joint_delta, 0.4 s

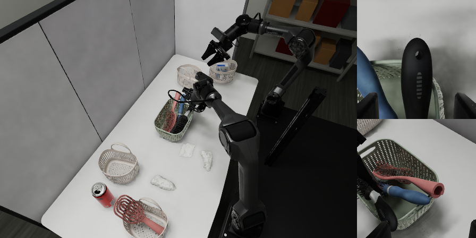R joints -14 82 -68 58 63 -81, 350 -246 287, 54 63 -55, 73 -68 -6, 50. L joints -46 118 -100 -7 46 53, 342 -92 161, 26 -43 -86, -95 5 -31, 50. Camera 137 558 897, 25 -56 -79, -91 -41 0

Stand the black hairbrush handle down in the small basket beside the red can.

L488571466510458500499
